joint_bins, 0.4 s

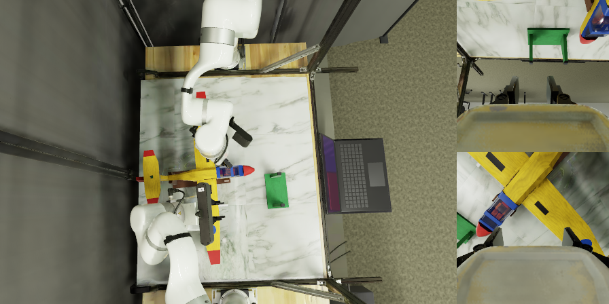R joints -6 5 -71 -1 67 214, 63 -44 229, 1 -1 -100, 75 -66 2, 88. L joints 34 -6 -60 -39 92 128, 44 155 277, -70 -4 -71, 6 -100 0, 37. Camera 16 134 1284, -1 -17 -98, -100 3 0

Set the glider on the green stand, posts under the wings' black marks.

128 128 128 128 128 128 254 112 127 139 159 99 177 107
